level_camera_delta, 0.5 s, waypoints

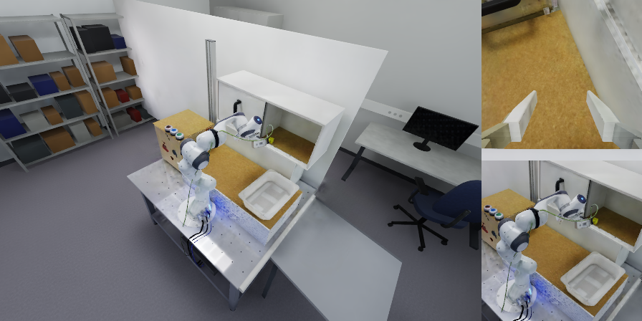R 65 984 1374, -28 85 44, 87 3 48, 68. Camera 1257, 4 66 75, 100 -6 0

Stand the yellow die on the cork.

R701498473520490509499
